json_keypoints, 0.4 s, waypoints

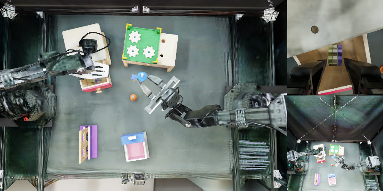R 98 -3 219, 66 75 0, -75 66 0, 17. L 121 194 72, -1 1 -100, -6 -100 -1, 36. Camera -2 2 884, 6 -2 -100, 0 -100 2
{"right": {"points": [18.1, -92.7, 219.4, 111.5, -15.1, 219.0, 83.7, 9.5, 218.8]}, "left": {"points": [122.0, 192.5, 192.4, 119.0, 165.6, 72.1, 122.6, 221.6, 72.6]}}

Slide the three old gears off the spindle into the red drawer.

{"right": {"points": [18.1, -92.6, 219.3, 105.1, -9.4, 218.8, 90.1, 3.8, 218.7]}, "left": {"points": [107.4, 189.4, 281.7, 110.1, 161.4, 161.8, 112.6, 217.3, 161.8]}}
